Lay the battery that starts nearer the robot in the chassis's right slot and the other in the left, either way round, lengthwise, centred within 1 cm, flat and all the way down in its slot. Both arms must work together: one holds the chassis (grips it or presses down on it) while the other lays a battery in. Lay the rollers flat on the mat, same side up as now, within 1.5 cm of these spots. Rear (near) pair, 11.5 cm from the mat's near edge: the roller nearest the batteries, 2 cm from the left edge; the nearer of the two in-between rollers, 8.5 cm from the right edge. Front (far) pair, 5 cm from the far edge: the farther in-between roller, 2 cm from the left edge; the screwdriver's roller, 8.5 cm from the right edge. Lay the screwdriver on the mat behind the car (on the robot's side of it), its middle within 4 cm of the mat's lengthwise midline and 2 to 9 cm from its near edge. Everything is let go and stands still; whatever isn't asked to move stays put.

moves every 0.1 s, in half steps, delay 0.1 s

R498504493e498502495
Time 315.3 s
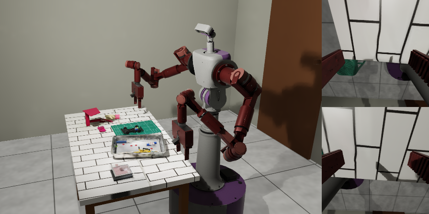C520 R453695787498600499463500593092e483669857 L527695598503600499464502593092e590675574

R495508474502502507500e493508480 L497498501
R489518449503504516500e488514459 L497496501
R488524425503504520500e484520441
R490524402503502527500e479522424
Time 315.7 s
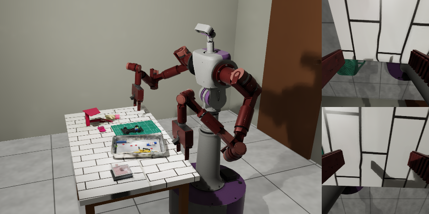C520 R451699780492600500465497594092e482671852 L527695598503600499464503593092e590675574

R490518383498502533500e480524411
R495506370495502537500e483522404
R505494357490498539500e484518394
R512480355485496541500e492514397
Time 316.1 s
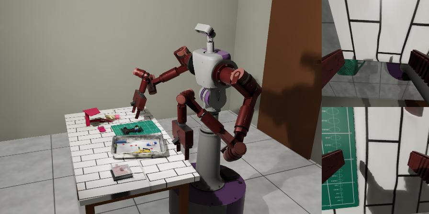C520 R450703754467594499469490595092e479676833 L527695598503600499464502593092e590675574

R522466355481496540500e496510396
R529454361479494539500e499506401
R534450380478494535500e502502415
R535450400479494528500e503500429
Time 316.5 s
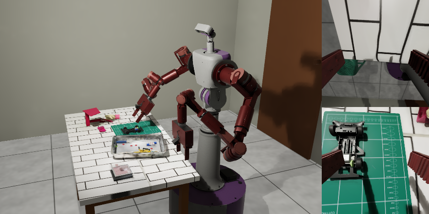C520 R454696724441580485469495595092e478679813 L527695598503600499464502593092e590675574

R532458426483494522500e504498448
R520474458491496514500e503498469
R507488488496498505500e500498489
R501494498
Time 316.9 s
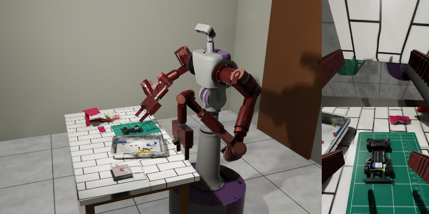C520 R460690710432569475465500594092e478679803 L527695598503600499464502593092e590675574

R499496502
R499496502
R499496502
R499496502
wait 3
R497522501e498500510
R492576504e494502538
R492618510e493500557
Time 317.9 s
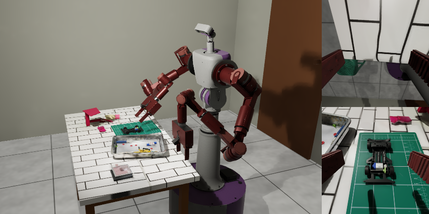C520 R459693710432568474465501594092e478678805 L527695598503600499464502593092e590675574

R494602515e495500547
R498544510e499500519
R499508504
hold
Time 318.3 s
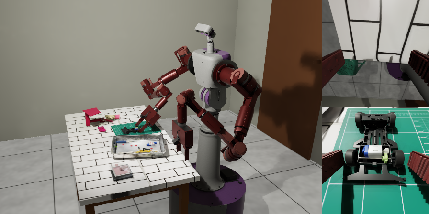C520 R459709713432569475465500594092e477678813 L527695598503600499464502593092e590675574

hold
hold
R500500500500500500475 L500500500500500500460
R500500500500500500475 L500500500500500500460
R500500500500500500491 L500500500500500500460
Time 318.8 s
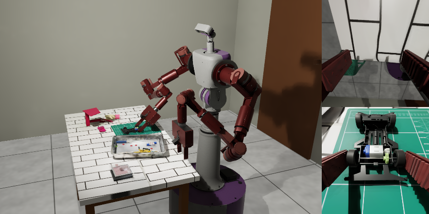C520 R459709713432569475465500594075e477678813 L527695598503600499464502593064e590675574

R500500500500500500494 L500500500500500500466
R500500500500500500494 L500502500500500500483
R500500500500500500494 L500500500500500500495
R500500500500500500504
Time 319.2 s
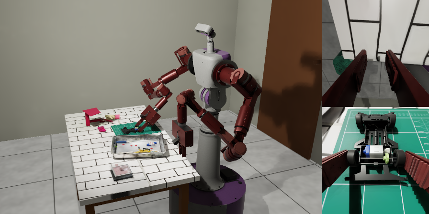C520 R459709713432569475465500594074e477678813 L527695598503600499464502593025e590675574

hold
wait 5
L492500510e494498500
L471498532503506503500e475490499
L445494563504512506500e453480500
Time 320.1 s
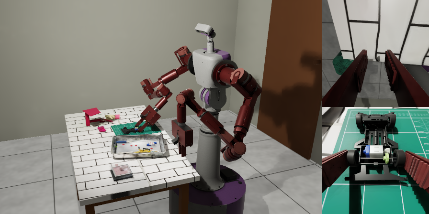C520 R459709713432569475465500594074e477678813 L525695599503600499464502593024e588674574

L426492590505514508500e431468502
L417488614507516509500e416456503
L417488629506516507500e404442507
L425488636504516506500e397430508
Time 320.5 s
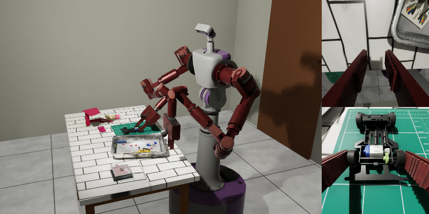C520 R459709713432569475465500594074e477678813 L510693620498600504474495596024e573666574

L437492634503516503500e399418513
L448500628500512500500e399406518
L460506611496506499500e407400521
L471512589494502498500e421400524
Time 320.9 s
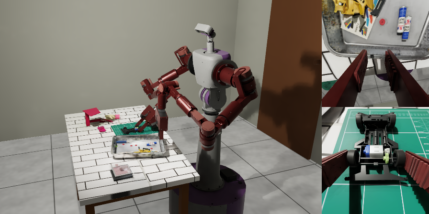C520 R459709713432569475465500594074e477678813 L496694651497600506483494598024e551646578

L478518564493500497500e433404524
L479518544493496497500e448412525
L481516527493494497500e459424523
L488512515494494500500e474446518
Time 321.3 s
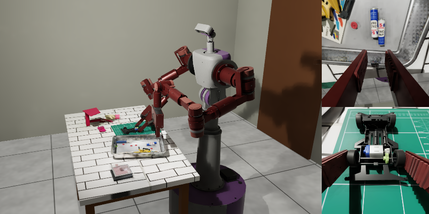C520 R459709713432569475465500594074e477678813 L493698662499600502481498598024e539630582

L492508505e486468510
L496502500e494486504
hold
hold
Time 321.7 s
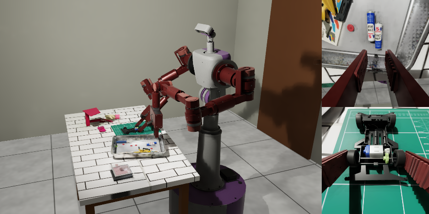C520 R459709713432569475465500594074e477678813 L491699663499600499479501598024e536624584

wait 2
L500520504e497500503
L502554507500498500500e495500507
L503560503e496500505
L501530503e499500504
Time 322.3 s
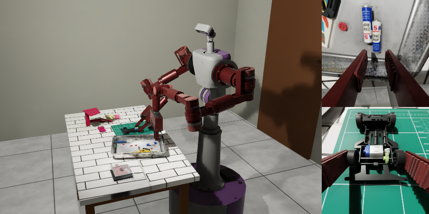C520 R459709713432569475465500594074e477678813 L491706664500600500478500598024e535623585

L500504500
hold
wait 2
L500506500
L500510500500498500500
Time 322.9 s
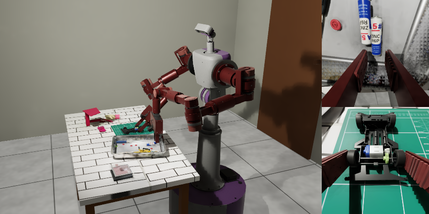C520 R459709713432569475465500594074e477678813 L492708664500600499478501598024e535624585

L498512499
L498512499
L492508499
L484502496
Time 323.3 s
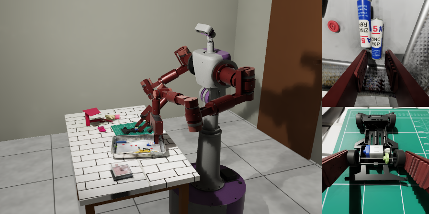C520 R459709713432569475465500594074e477678813 L491710664499600499477501597024e535624585

L482500496
L482500496
L484504496
L484508496
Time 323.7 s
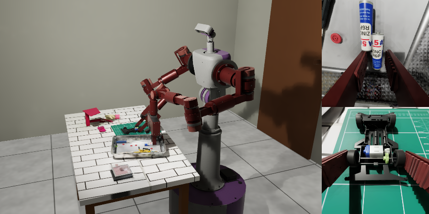C520 R459709713432569475465500594074e477678813 L487711663499600499477501597024e535624586

L490506498500500500494
L500502500500500500494
L502500501500500500489
L500500500500500500490
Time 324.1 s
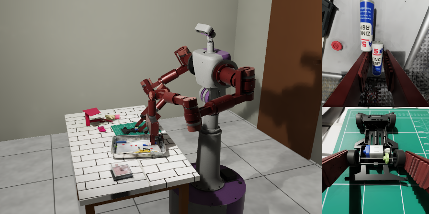C520 R459709713432569475465500594074e477678813 L485711662499600499477501597016e534624587

L500500500500500500493
L500500500500500500495
L500500500500500500495
L500492500500500500504
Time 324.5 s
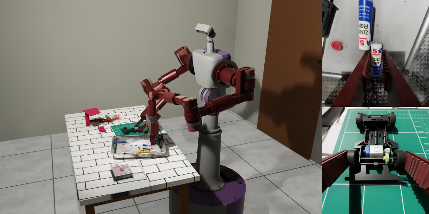C520 R459709713432569475465500594074e477678813 L485711662499600499477501597013e534624587

L500484500
L500478500
L500474500
L498472499
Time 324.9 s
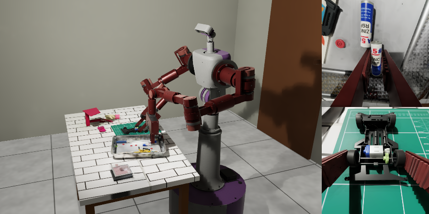C520 R459709713432569475465500594075e477678813 L485709662499600499477501597013e534623587

L498470499
L500472500
L500472500
L500472500
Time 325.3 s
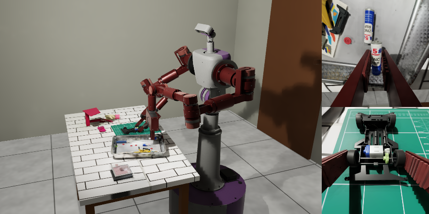C520 R459709713432569475465500594075e477678813 L485703662499600499477501597013e534620586

L500470500
L498470499
L498472499
L500484500
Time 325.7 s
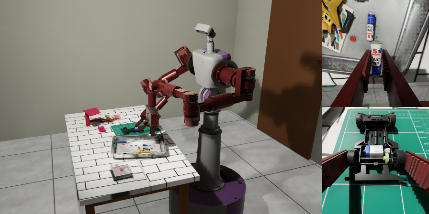C520 R459709713432569475465500594075e477678813 L485697662499600499477501597013e534617586

L500496500
hold
hold
L488502510e494500511
L458508538503498503500e478506535
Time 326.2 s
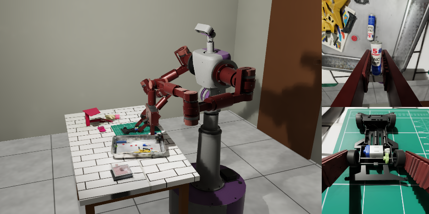C520 R459709713432569475465500594075e477678813 L485695663499600499477500597013e533616587

L426516573507494509500e464514561
L401524604510492514500e454518588
L389526625511492517500e453522608
L390522629511492517500e458524619
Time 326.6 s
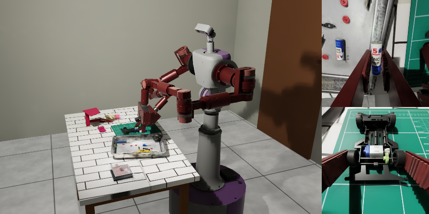C520 R459709713432569475465500594075e477678813 L467698679491599505472493596013e526619601

L402518630511494517500e468522618
L416514616509494516500e479518607
L441508593508496514500e487514585
L468504556506498507500e494508551
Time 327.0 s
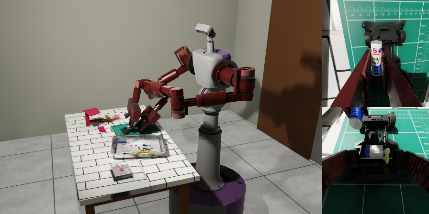C520 R459709713432569475465500594075e477678813 L447702705478597511469482594013e519623623

L488502521e499504521
L500500506
L500500500
hold
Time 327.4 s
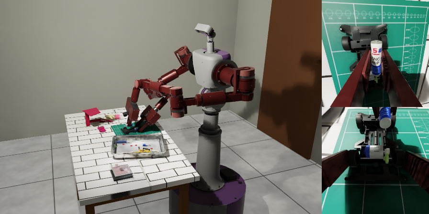C520 R459709713432569475465500594075e477678813 L444702710476596513469480593013e519624629

hold
L506508502
L512516502
L515520501
L513518500
L512516502
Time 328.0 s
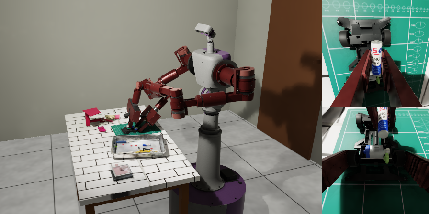C520 R459709713432569475465500594075e477678813 L446705710476596513469480593013e519625628

L510514502
L506510502501500496500
L502508501503500493500
L502508501504500491500
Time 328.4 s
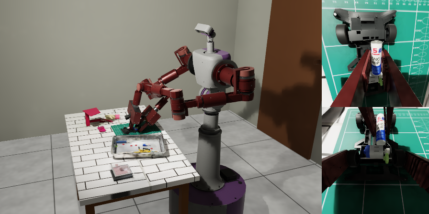C520 R459709713432569475465500594075e477678813 L447708710477597513468480593013e519627628

L502508501504500491500
L500508500504498491500
L500508500504498491500
L500504500502500494514e499494504
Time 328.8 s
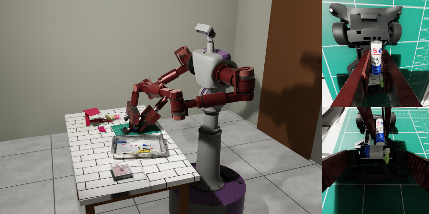C520 R459709713432569475465500594075e477678813 L447709710484597515466480592013e519628630

L500500500500500500505e498490499
hold
hold
hold
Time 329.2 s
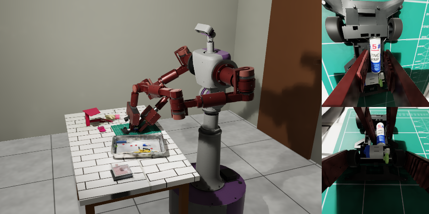C520 R459709713432569475465500594075e477678813 L448710711485598516466480592020e519627631

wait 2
L500492500
L500486500
L500478500500500500504
L500472500
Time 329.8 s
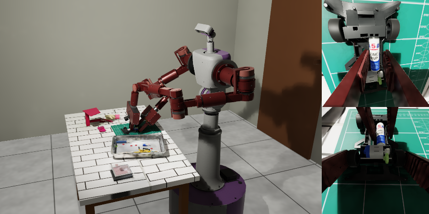C520 R459709712432569475465500594075e477678813 L448708711486598516467480592020e519626631

L499472502
L499472502
L500472500
L498470499
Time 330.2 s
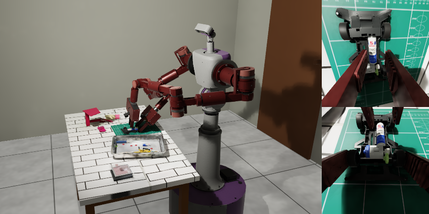C520 R459709712432569475465500594075e477678813 L448702711486598516466480592023e519624630

L498484499
L500496500
Le499490497
Le499490497
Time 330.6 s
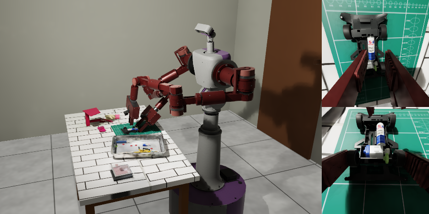C520 R459709712432569475465500594075e477678813 L448699711486598516467480592023e518622630

hold
hold
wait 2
L509502476499504497500e501502479
L533506412492510493500e511506430
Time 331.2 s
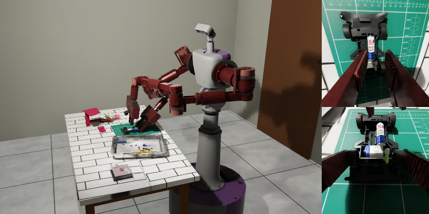C520 R459709712432569475465500594075e477678813 L449699710486598516467480592023e519621627

L564508340485518490500e527512376
L588506298481522489500e546514342
L599500292479522488500e563514344
L591494327483520489500e562512374
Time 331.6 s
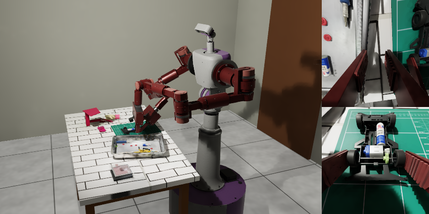C520 R459709712432569475465500594075e477678813 L464700677495600506480494598023e525623604

L562494393489512494500e547506419
L524498453e522502465
L505500493
hold
